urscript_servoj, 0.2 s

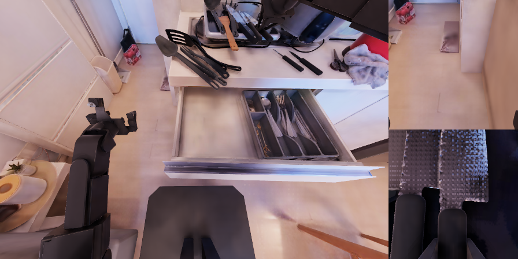R joints -91 30 91 -55 -91 -15 59, 802 -249 66, 50 9 -86, 17 -99 -1, 22. L joints -9 -12 11 116 15 -4 -40, 513 300 -104, 93 2 -37, 1 -100 -1, 99. Torso joints 140. Base. Camera 217 25 282, 50 -2 -86, -1 -100 1
servoj([-1.5857, 0.5309, 1.5851, -0.9664, -1.5923, -0.2668, 1.0334]) # right
rq_move(199) # right
servoj([-0.1606, -0.2142, 0.1962, 2.0284, 0.2663, -0.0681, -0.7065]) # left
rq_move(2) # left
set_torso([0.140])
set_base([0.000, 0.000, 0.0000])

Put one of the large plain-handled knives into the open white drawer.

servoj([-1.6018, 0.5344, 1.5814, -0.9697, -1.5924, -0.2659, 1.0547]) # right
rq_move(255) # right
set_base([0.000, 0.000, 0.0006])
